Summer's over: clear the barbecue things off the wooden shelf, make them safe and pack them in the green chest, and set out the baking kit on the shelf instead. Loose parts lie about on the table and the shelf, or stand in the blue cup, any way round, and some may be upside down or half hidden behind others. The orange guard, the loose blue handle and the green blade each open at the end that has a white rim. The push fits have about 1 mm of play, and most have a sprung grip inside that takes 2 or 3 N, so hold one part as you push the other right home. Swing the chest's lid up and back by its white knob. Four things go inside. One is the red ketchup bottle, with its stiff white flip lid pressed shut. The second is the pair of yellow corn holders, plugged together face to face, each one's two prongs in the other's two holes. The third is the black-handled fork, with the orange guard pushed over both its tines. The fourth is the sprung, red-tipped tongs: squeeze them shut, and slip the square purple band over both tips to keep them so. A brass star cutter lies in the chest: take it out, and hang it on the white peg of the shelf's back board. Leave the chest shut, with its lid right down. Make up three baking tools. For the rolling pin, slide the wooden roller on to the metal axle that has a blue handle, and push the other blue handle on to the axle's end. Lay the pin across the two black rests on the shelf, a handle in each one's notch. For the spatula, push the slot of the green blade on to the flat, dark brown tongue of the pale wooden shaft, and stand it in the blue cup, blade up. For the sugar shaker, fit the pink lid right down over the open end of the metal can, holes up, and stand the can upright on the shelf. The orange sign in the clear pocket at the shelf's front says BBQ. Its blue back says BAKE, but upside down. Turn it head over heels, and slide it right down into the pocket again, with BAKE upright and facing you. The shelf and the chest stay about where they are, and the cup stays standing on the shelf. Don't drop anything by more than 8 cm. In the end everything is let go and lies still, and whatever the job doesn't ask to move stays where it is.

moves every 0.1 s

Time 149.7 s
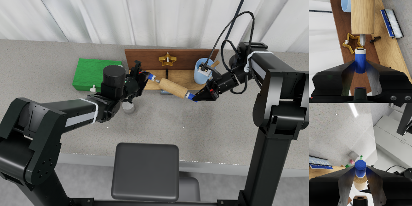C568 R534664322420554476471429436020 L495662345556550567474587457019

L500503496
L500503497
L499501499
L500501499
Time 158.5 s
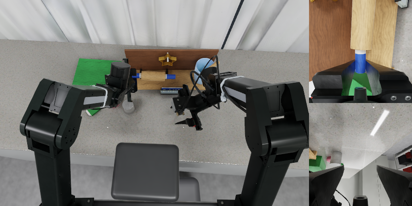C568 R517678310431570484523500403063 L479685359524569568503570428019

L502503515500501493490
L503502517500501495490
L503502515
L503503511
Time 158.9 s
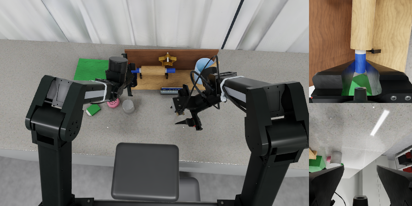C568 R517678310431570484523500403063 L479686365527567569506570429019

L502505505
L502505501
L502507499500501501490
L502509499500501502490
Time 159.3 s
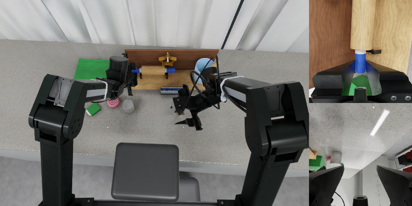C568 R517678310431570484523500403063 L479688366527568568506570428019

L502510500500501504490
L502509500501501505490
L501507500501500504490
L501506500501500504490
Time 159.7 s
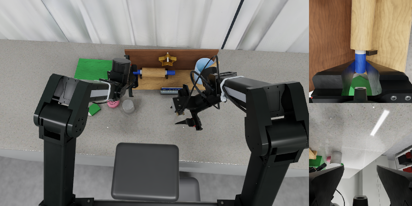C568 R517678310431570484523500403063 L479691366524569568502570429019

L501503500
L501502499
L501502499
L501502499
L500502499
L500502499
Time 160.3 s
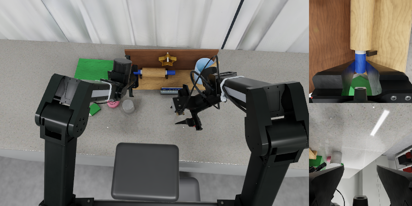C568 R517678310431570484523500403063 L480691366523569569501570429019

L500502499
hold
hold
hold
R492503504500502500500 L500501499499500500514
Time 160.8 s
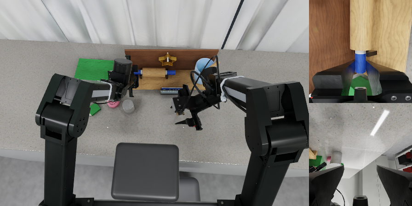C568 R517678311431571485522500402063 L480691366523569569501571429021

R484506507501504501500 L500501499499500500514
R468511515501508504500 L500501499499500500510
R457515518501511506500
R449516522500512509500 L499499497
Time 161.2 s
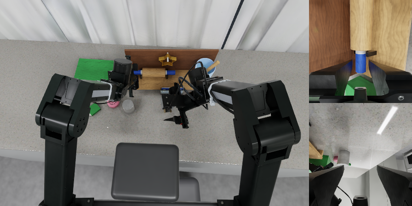C568 R505682316428569493513504401063 L480692366523569569501570429032

R447515525499512512500 L498496495
R445515526498511514500 L492489491500503503500
R444512528498510516500 L487482488501505507500
R454508522497507515500 L471480493501514518500
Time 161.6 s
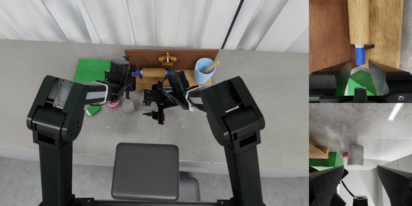C568 R485689324418557501500502400063 L476688363521571568492570429032

R466505515497504512500 L458483497500522528500
R482501507498502507500 L455487499499524530500
R492499503500501504500 L463489499498524527500
R497499500 L482494498499517516500
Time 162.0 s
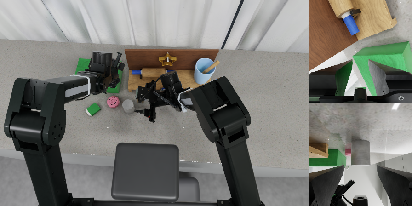C568 R479690327414551503496500400063 L461683363513577562452560436032

R498500499 L493497497499509507500
R498501498 L500498498500504502500
R499502498 L501498499
R499502498 L501497500
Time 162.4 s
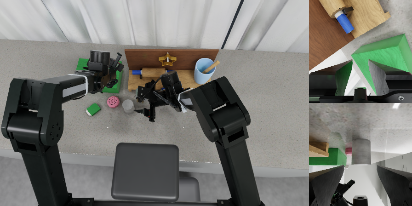C568 R479690327414550503496500400063 L460683362513578561446557438032

R499501498 L501497500
L501497500
L501497501
hold
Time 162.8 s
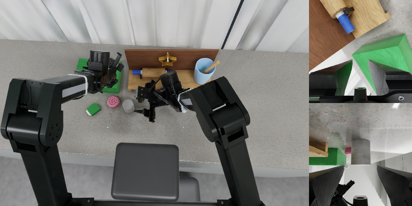C568 R478690327413550503497500400063 L460682362514578561446557438032

hold
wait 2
R496502500
R493504501
R487508502
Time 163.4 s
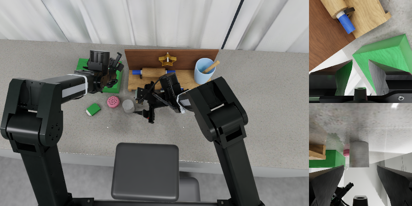C568 R477692326413550502497499400063 L460682362514578561446558438032

R481508504
R482507506
R485506507
R491504507
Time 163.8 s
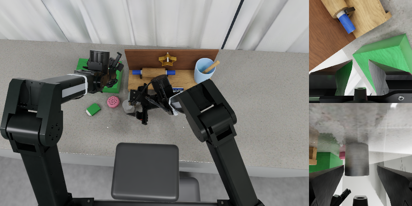C568 R470695326413550501498499400063 L460682362514578561446558438032

R496502506
R498500506501501500469
R499499506501501500469
R499499504501501499481
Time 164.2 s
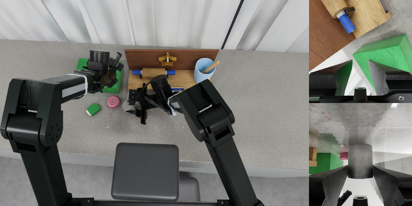C568 R470696326413549502498499400046 L460682362514578561446558438032

R500499503501501499488
R500499504501501499488
R500499504501501499488
R500499503
R500499502
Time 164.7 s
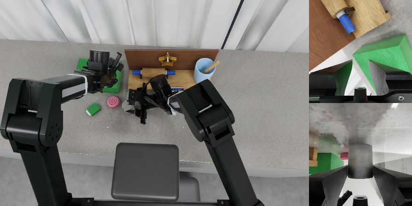C568 R470696327413550502497499400046 L460682362514578561446558438032

R500498502
R500497502
R501490501498502500490
R502482500495502500490
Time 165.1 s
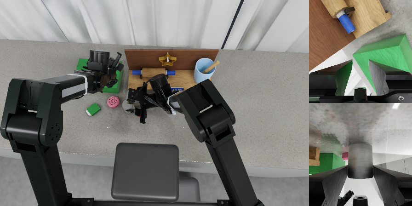C568 R470694328414552503495498400046 L460682362514578561446558438032

R507477499480508501490
R513478497467515501490
R518479496454521501490
R518478495447524501490
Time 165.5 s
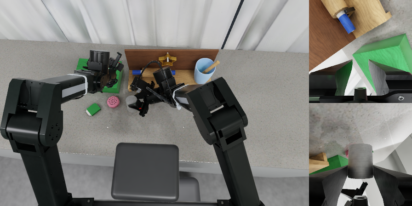C568 R476687328417555501472459413046 L460682362514578561446558438032

R518478494443526501490
R519477494443527501490
R519477495444528501490
R518477495444529500490
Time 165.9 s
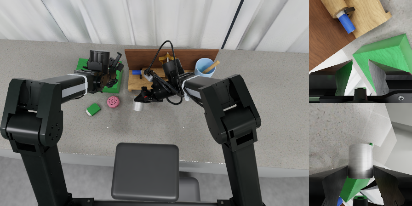C568 R484681328418557493446420474046 L460682362514578561446558438032

R518477496445529500490 L504498495499501498505
R517477496445529500490 L509495490498502496505
R518478496444529499490 L522487475496504490519
R518479496444529499490 L533482462493505486517
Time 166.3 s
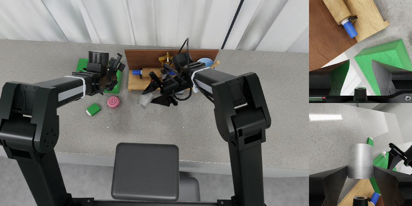C568 R492675328418556487445432550046 L464678356521578558449560438047

R518480495444529499490 L541477454491507483519
R518482496444529499490 L544476451490507482511
R517487496445529498490 L544476449488507482506
R516492496445529498490 L543476449486506482500
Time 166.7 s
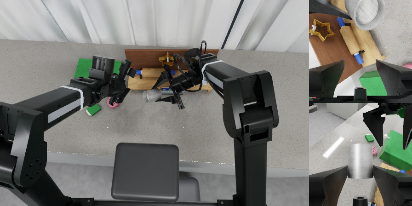C568 R499671328417553483471485595046 L481667339544577547456564436062

R512497496455523499490 L539478452486506484500
R508498497466517501490 L534481456487505486500
R502497497481509502490 L521490471491503491500
R499495497490504503490 L511496484494501495500
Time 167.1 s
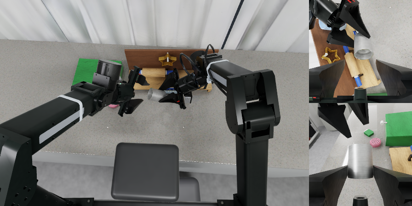C568 R503672328416551482490519598046 L492660326558574534462562431062

R497494498495501504490 L503500494497500499500
R497495498497500504490 L502501496
R498495498497500503490 L502501497
R498495498497500503490 L501500498
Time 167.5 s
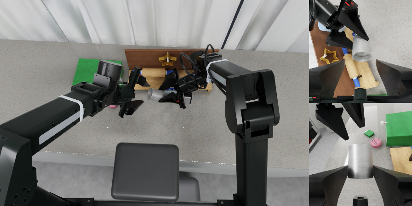C568 R502671328415549481491522597046 L493660325559574533462561431062

R498496498498500503490
R499498499
hold
hold
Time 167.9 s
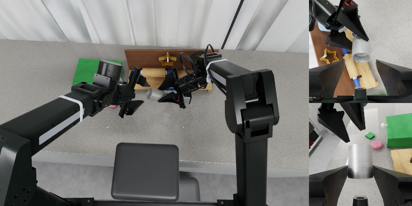C568 R502670327414547480490523597046 L493660325559574533462561430062

hold
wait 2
L503503501
L505506502
L509512505
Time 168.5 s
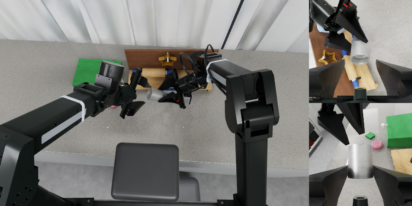C568 R502670327414547480490523597046 L494662325559574532462560430062

L511515508
L511513509
L509510509
L506506508
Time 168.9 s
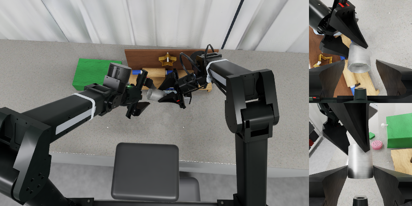C568 R502670327414547480490523597046 L498667326560574531462560430062

L503505506
L501502505501498500470
L500501504501498500470
L499501503501499500483
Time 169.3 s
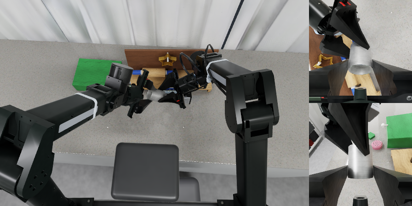C568 R502670327414547480490523597046 L499667327560573532463561430046

L499502502501499501487
L499501502501499501487
L499501502500499501487
L498501502
L498501502
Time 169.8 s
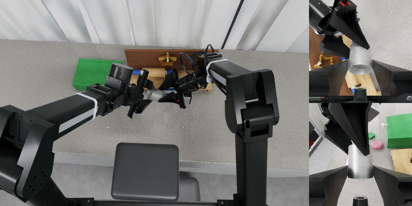C568 R502670327414547480490523597046 L499667327560573532463561430046

R500500500500501500514 L499501502
R500500500500501500514 L499501502
R500500499500500500510
R501503499 L502497500
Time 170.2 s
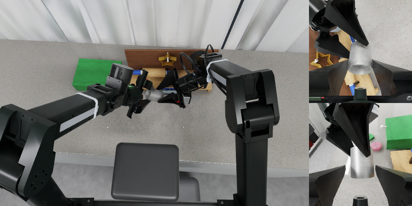C568 R502670328413546481490523597057 L498669328557575533463560429046

R501503499 L503496500
R501503499 L503497500
R501503499 L502498500
R501502499
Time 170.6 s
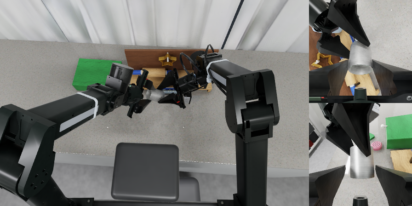C568 R502670327414547481490523597057 L498668328558575533463560429046

hold
hold
hold
R505497501
R510495502
